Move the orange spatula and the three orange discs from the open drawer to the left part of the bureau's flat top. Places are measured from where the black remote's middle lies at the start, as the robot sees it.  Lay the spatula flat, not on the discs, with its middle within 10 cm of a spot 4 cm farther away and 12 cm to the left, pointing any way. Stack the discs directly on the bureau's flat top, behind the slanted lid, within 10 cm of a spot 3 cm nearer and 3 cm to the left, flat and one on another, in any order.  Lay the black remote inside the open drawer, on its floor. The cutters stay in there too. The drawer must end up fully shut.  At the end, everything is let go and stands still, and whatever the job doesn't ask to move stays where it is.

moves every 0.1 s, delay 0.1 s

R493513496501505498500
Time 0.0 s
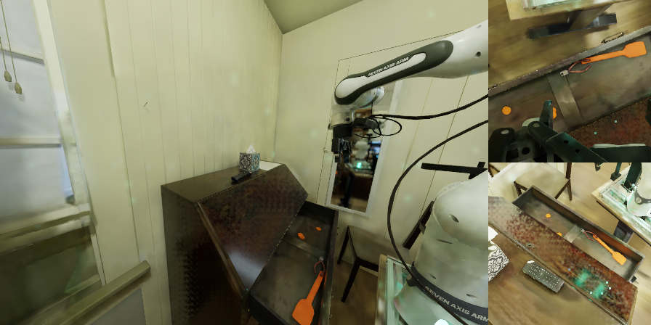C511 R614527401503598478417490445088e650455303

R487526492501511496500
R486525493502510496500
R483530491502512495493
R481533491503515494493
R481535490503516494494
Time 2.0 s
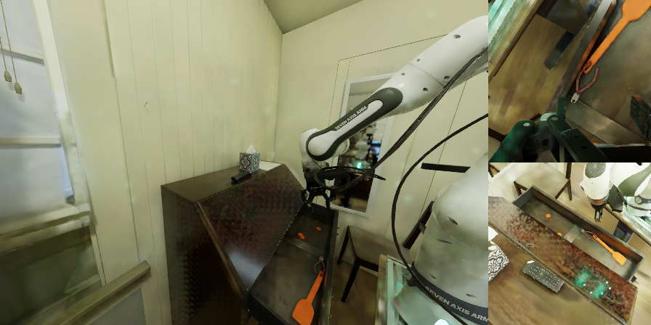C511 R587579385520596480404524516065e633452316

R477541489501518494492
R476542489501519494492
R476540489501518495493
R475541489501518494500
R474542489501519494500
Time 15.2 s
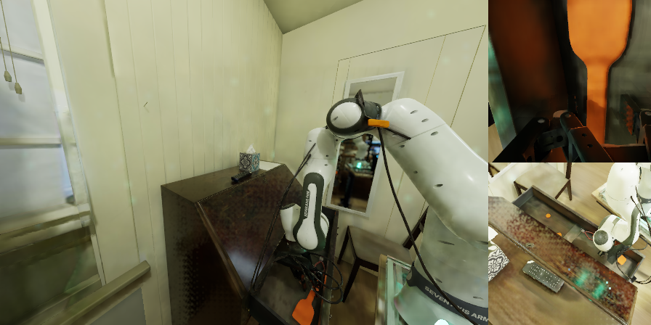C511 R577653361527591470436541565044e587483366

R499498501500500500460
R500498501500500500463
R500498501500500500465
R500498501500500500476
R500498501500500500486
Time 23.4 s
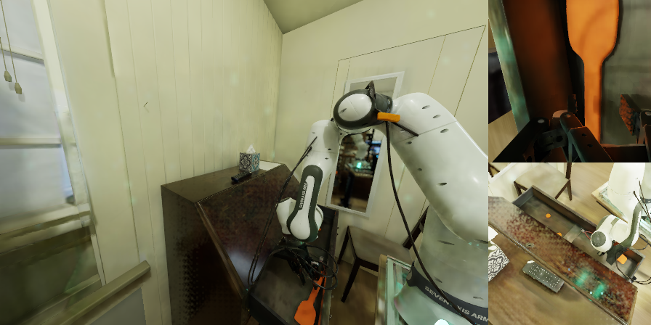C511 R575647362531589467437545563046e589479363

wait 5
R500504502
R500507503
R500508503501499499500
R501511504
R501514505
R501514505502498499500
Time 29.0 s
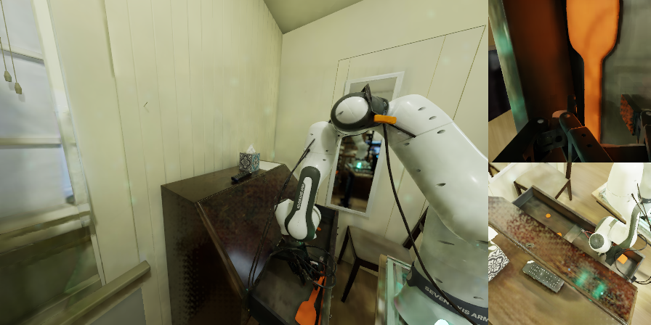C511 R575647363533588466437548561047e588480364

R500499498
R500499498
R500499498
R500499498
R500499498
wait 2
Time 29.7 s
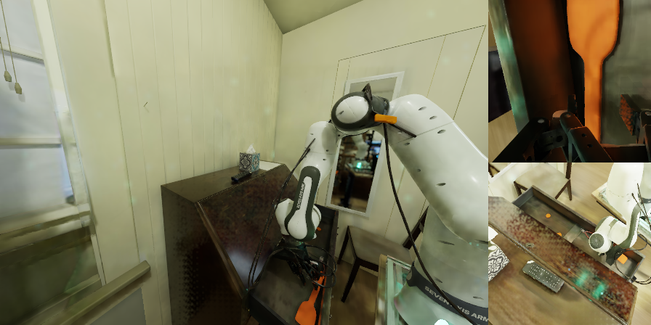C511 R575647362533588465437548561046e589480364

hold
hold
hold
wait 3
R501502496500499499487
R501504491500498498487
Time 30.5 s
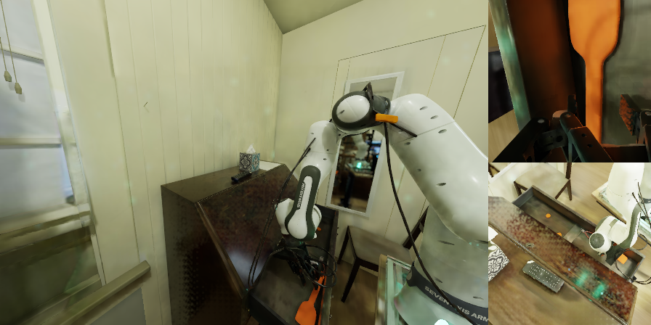C511 R576647362533588465437548561044e589479363

R502506487500497497477
R502508484499496496487
R502510483500496495475
R502511484500496495484
R502511488500497495487
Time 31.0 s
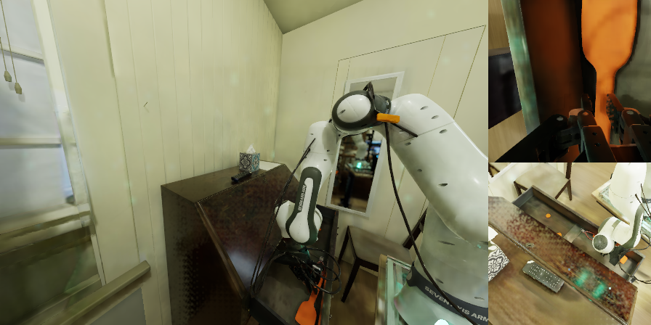C511 R576648357536587465435550558013e587480362

R503511491500498495487
R504511492501499496493
R504511493501499496493
R504511493501499496500
R504512493502500496500
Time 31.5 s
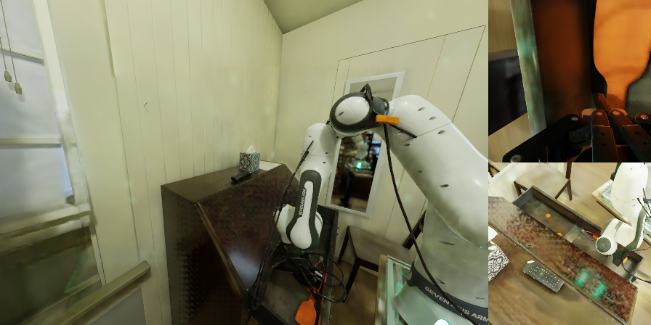C511 R577649353538585465435552555000e585481361

R503512495502500497500
R502510497502500497500
R501509499502500498500
R500509500503500498500
R500508500503500498500
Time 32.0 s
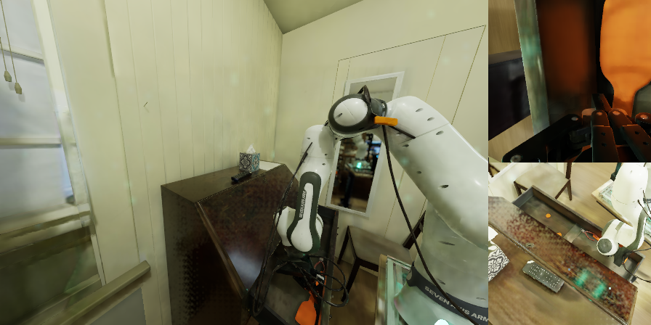C511 R578650352539585464435553555000e584482361

R500508500503500498500
R500508501
R500507503
R500505505
R500503506
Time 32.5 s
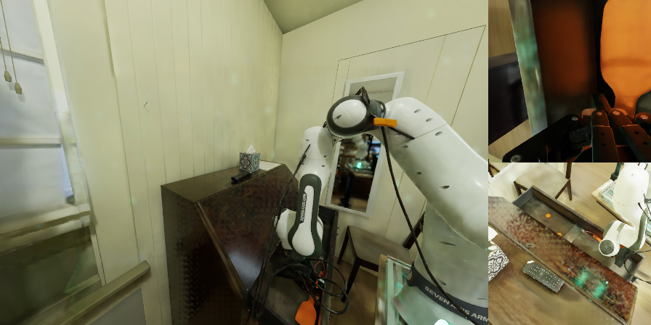C511 R578652351541585466436553556000e582483361

R500501505
R500500502
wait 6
R500503499
R500508498499500500500
R500511498
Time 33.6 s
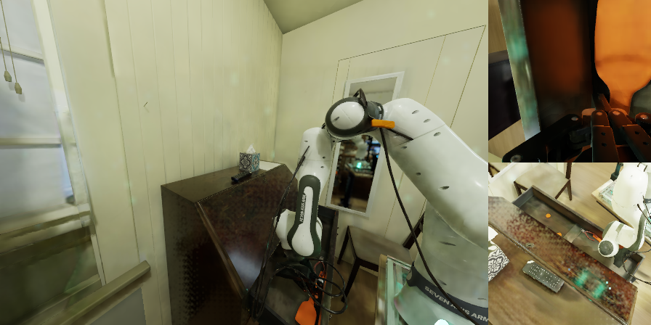C511 R578652352541585466436553556000e581484361

R499514499498500501500
R499511500
R499508501
R494507502501500503500
R491506503502501505500
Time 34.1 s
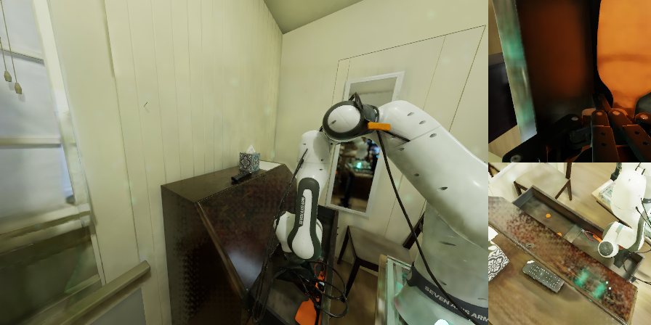C511 R579654351541584466437554556000e581486362

R485506503506502508500
R479506503509503512500
R474505504512504515500
R475502503512505515500
R476501502513506514500
R477501503513507514500
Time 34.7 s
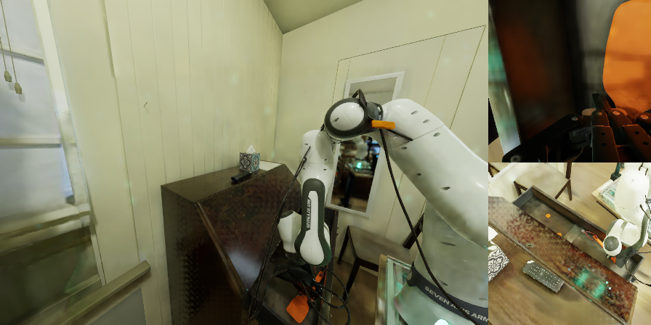C511 R572656352527593475432536564000e580485360

R478501503513507513500
R500500500500500500500
R500500500
R498500502
hold
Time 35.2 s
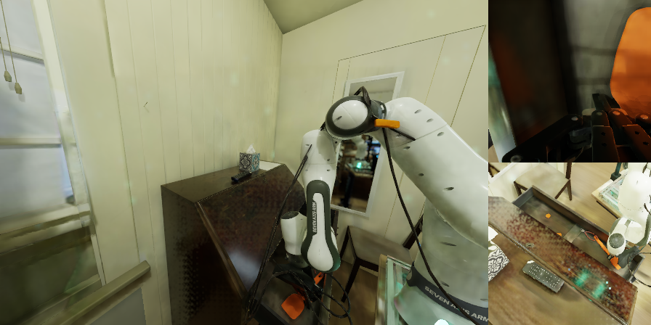C511 R570656351524595478431532565000e580484358

hold
R498492502
R498483503
R499477508503503503514
R500471512505506505510
R504471517507509507524
R507475520508511508515
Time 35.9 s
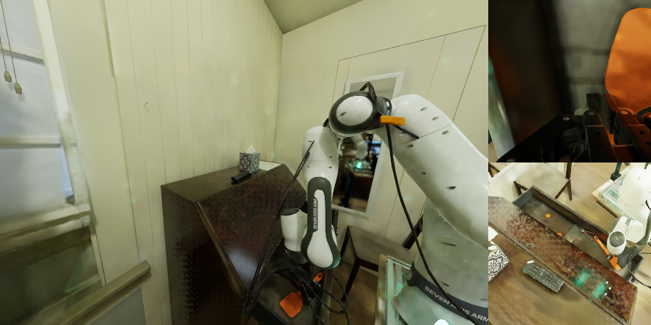C511 R567652354519596482432526568012e582481357

R509479519508511507515
R509484513506509505505
R508487510505508504516
R506488509505507504516
R506489510505507504514
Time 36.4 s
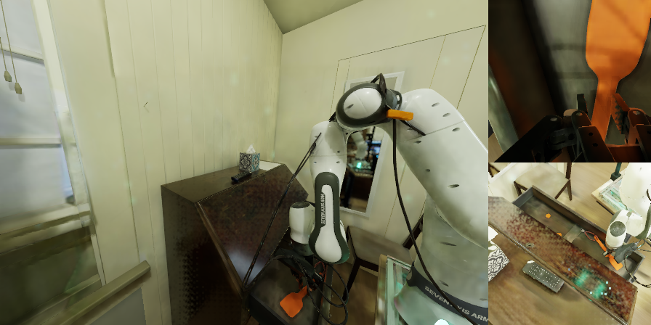C511 R568648360511599488437516576039e585477356

R507489510505507504500
R507489510505507504500
R506488510505506504500
R506489508504505503500
R506490506502504502500
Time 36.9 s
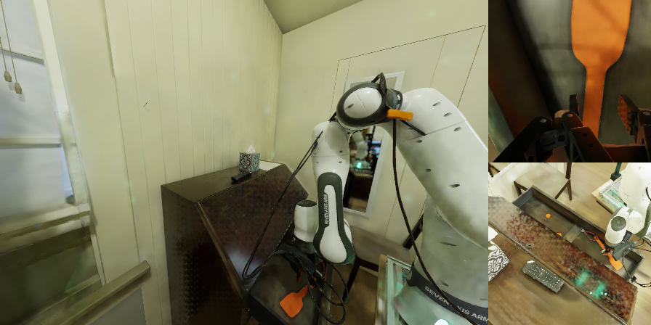C511 R569647363505600492441509580043e586476356

R505491503501504501500
R505492503501503501500
R505492502
R505493501
R504493501
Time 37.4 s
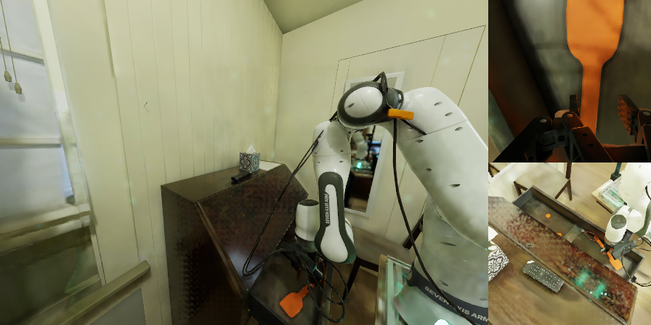C511 R570646364504600493443508581043e587476356

R503495500
R501497500
hold
hold
hold
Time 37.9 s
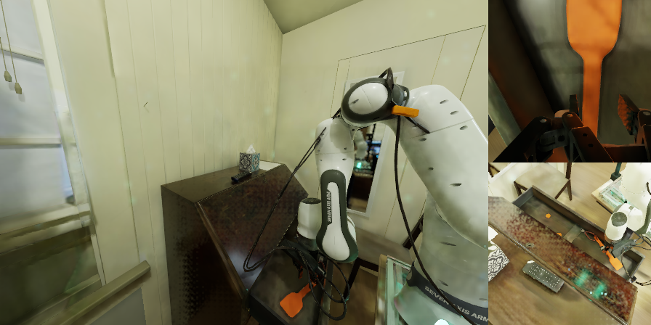C511 R570644364504600494444507582043e588474355

hold
hold
hold
hold
hold
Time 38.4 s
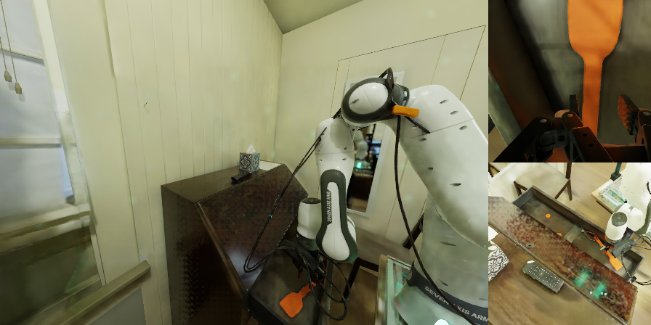C511 R571644364504600493443507582043e588474355

hold
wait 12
R500502500
R500505500500501500500
R500507500
R500509500501502500500
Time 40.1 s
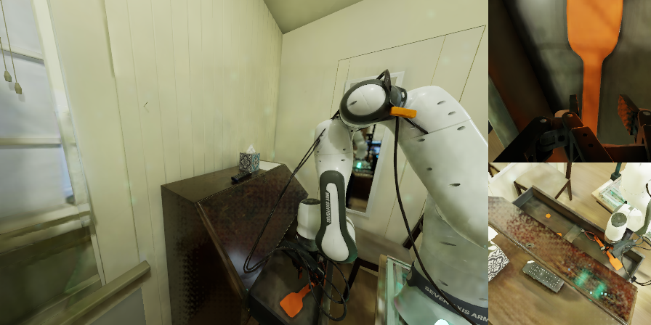C511 R570645364504600494443507582043e587476356

R500511500
R500510500
R500511499501502499500
R499511500
R499510500
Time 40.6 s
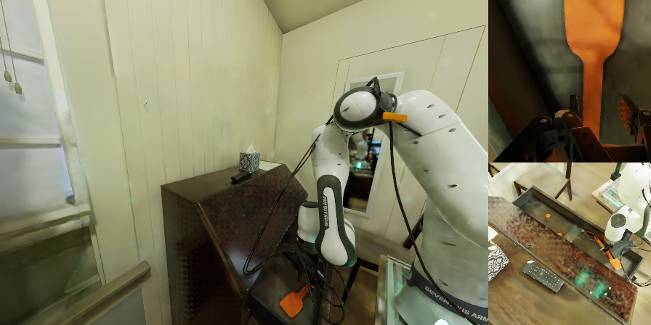C511 R571649364503600494445507583043e585479358

R498510499
R499510499
R499509499
R499509499
R499510499
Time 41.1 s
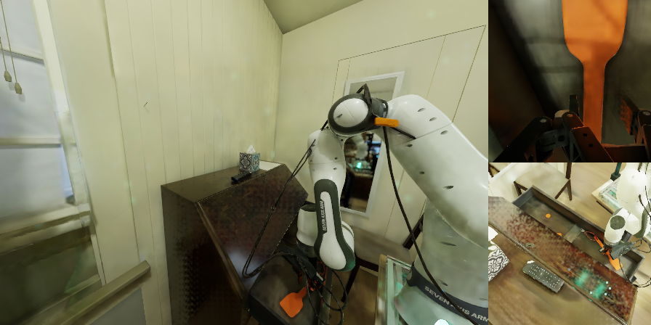C511 R571652364503600494445507583043e582482360

R499509499
R499509499
R499509499
R499508499
R499507499
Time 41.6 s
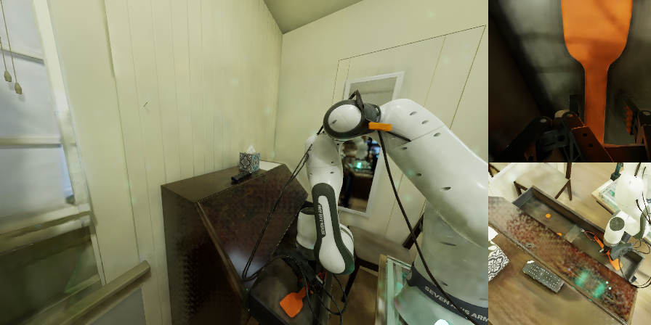C511 R571655364503600494446507584043e581485361

R499506499
R499506499
R499507499
R500508499
R500500500500500500500
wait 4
R500499500
R500499500500500500491
R500499500500500500491
R500499500500500500460
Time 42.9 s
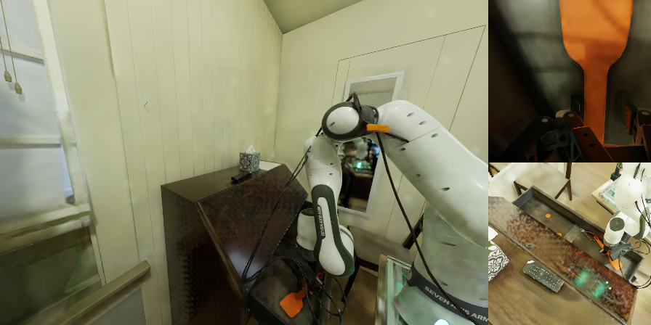C511 R570656364502600495446506584034e580486362

R502499499499500499466
R502499498499500499468
R500500500500500500500
hold
hold
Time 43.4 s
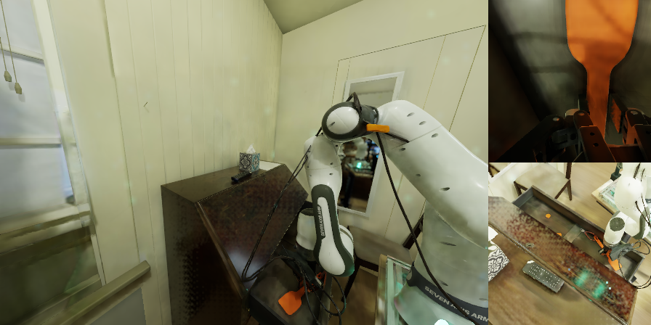C511 R570656365502600495446506584026e580486362

R500500500500500500514
R500500500500500500474
R500500500500500500474
R500500500500500500469
R500500500500500500474
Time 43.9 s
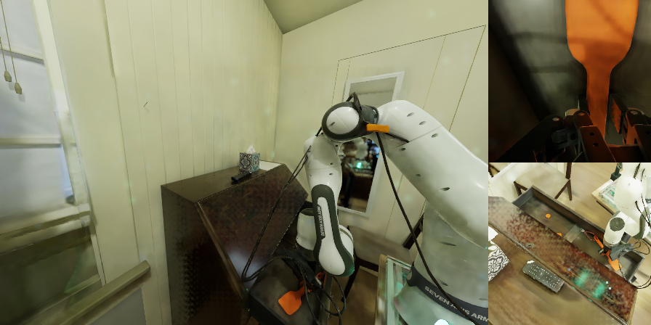C511 R570656365502600495446506584026e580486362

R500500500500500500474
R500500500500500500474
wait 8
R495496497498500503490
R490493493496500506490
R485492490496500506490
R483491489497499505490
R481491487498498503490
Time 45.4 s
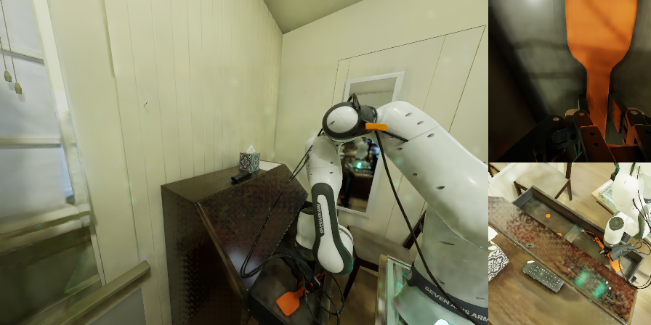C511 R567655363498600492447506585026e582486364

R479492486
R479488486
R481484487
R490467490
R498451493
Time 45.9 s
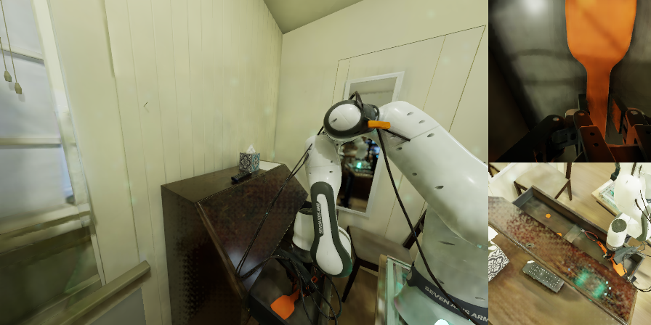C511 R559653358495599490444505583026e585483362

R505431497
R510416500501502498490
R513430501501502498490
R512428506502501497490
R509428509502500497490
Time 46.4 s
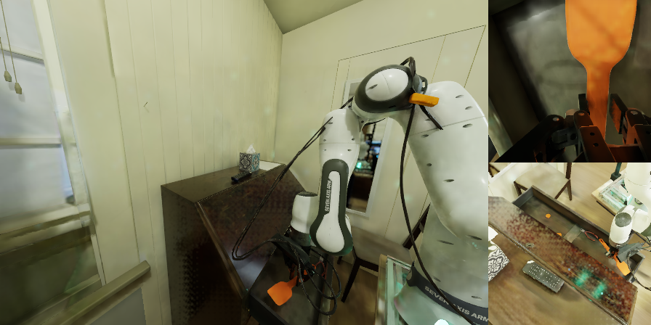C511 R557632359494599490444505583026e598467350

R497425515503496497490
R491422523504491498490
R483426528505489498490
R474430530504488498490
R467434531503488498490
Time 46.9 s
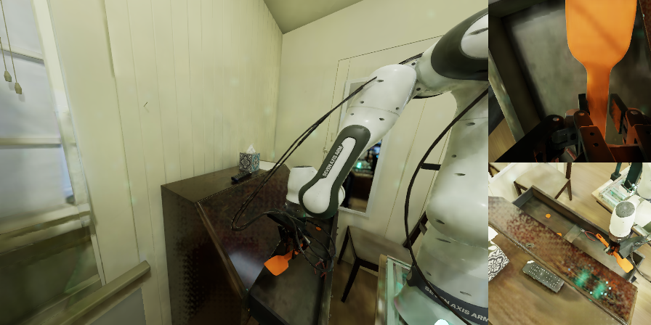C511 R549607367495600492437503578026e613455332

R463438532502489499490
R462441533502488498490
R462442535502488498490
R463443536502488497490
R462443537502488497490
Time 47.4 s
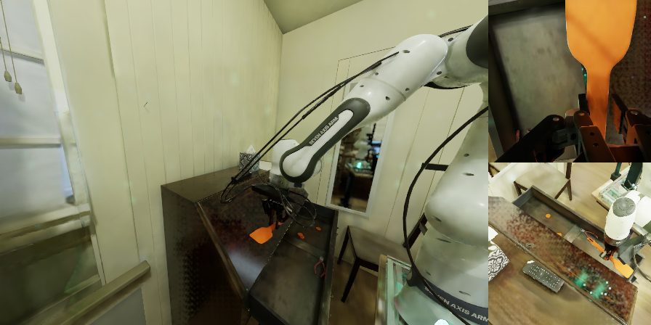C511 R533585378495600494426500568026e616453326

R461444537502488497490
R460446538501489498490
R459447538501489498490
R459448539501489497490
R458448539501488497490
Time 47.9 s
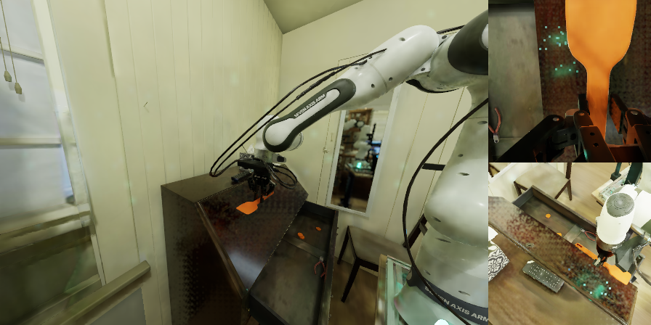C511 R517564390494600497417497556026e614455331

R456448540501488497490
R458457537501489497490
R460466533501491497490
R462474531501491497490
R472483523501494496490
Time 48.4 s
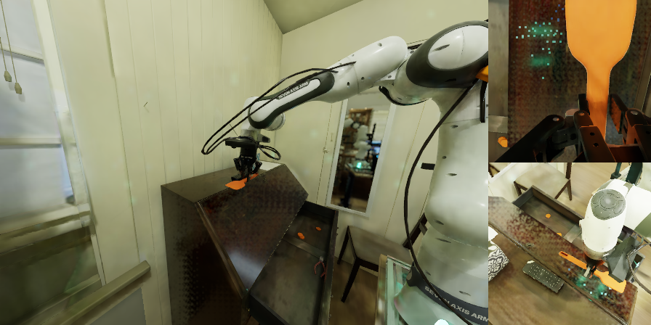C511 R502547403494600498411495545026e608459343

R471488524501494496490
R469490527502493496490
R465490531502493497490
R472492525502495497490
R470497527502495497490
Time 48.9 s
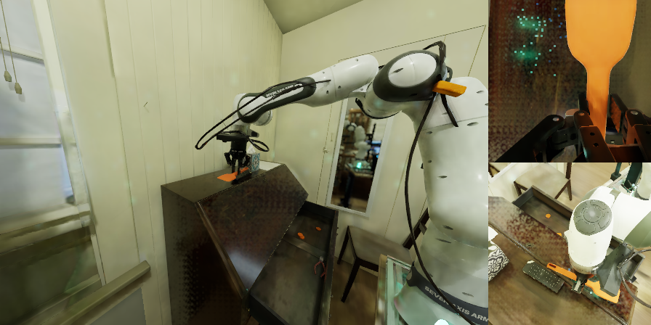C511 R491544411493600497407495537026e600467354

R467500528503494496490
R463502531503493496490
R469502525503495496490
R470512524503495497490
R473518523503496497490
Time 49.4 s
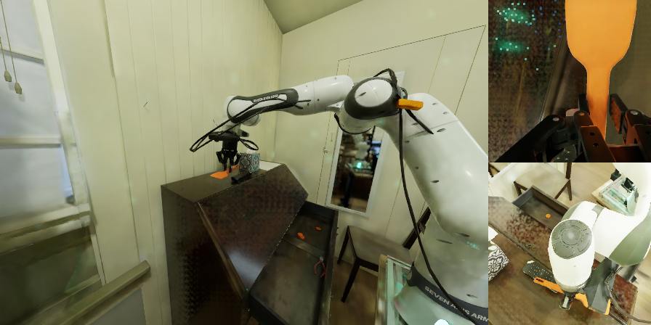C511 R480545420494600497405495530026e590478362

R475520522503496497490
R479518518503497497490
R485516513504498496490
R491513508504499496490
R496510505504499496490
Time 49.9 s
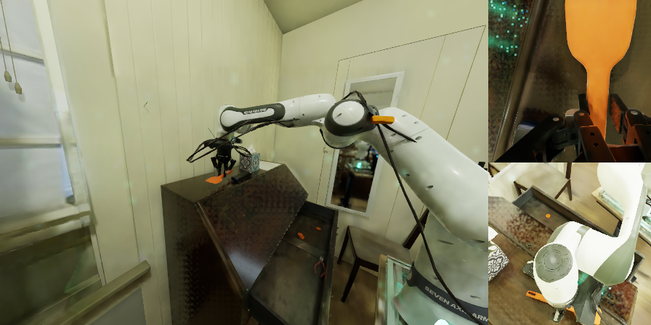C511 R473554425493600496404495526026e582489367

R498507503504500496490
R500505503505500496490
R500504503505500497490
R499505503505500497490
R499506502505500497490
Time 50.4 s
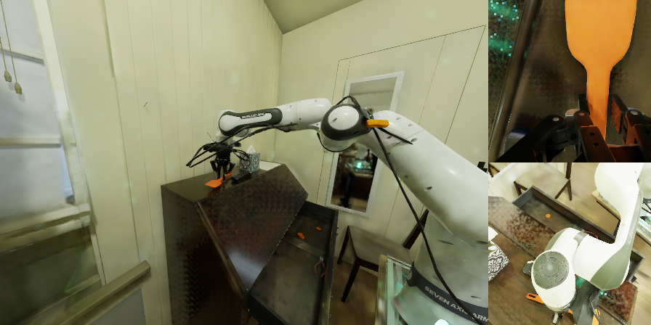C511 R473558425494600495404496526026e580492367

R499506502505500497490
R499504502506500497490
R499501502506500497490
R500499502506500497490
R500498502506500497490
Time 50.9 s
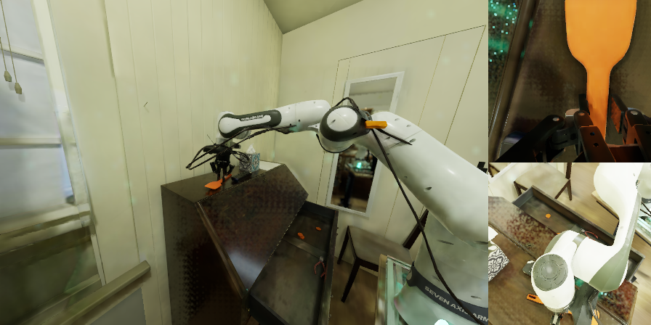C511 R472560425494600495404496526026e580493368

R501498502506500497520
R500498501505500498520
R501497500503501498520
R503496500502501499512
R503497500
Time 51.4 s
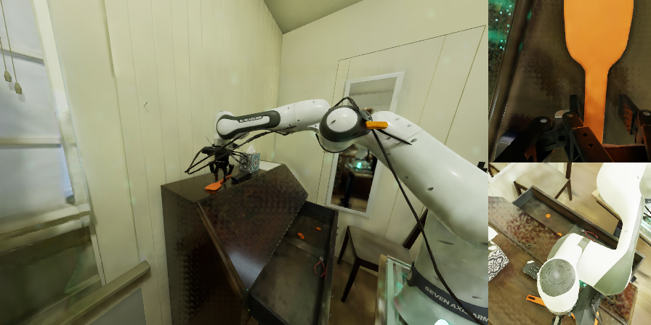C511 R472560426496600500403496525046e579492366

R504499500
R503501499
R503502498
R502502498
R501501499
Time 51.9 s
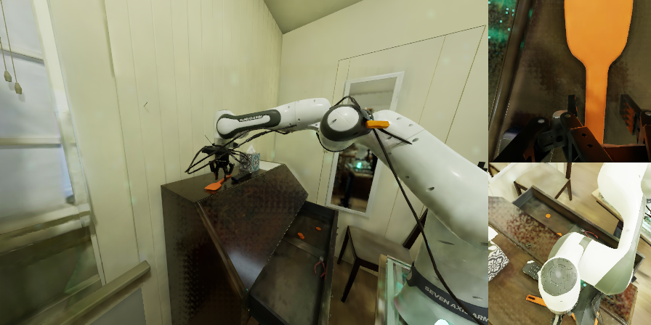C511 R472559426497600500403497526046e579492366

hold
hold
hold
hold
hold
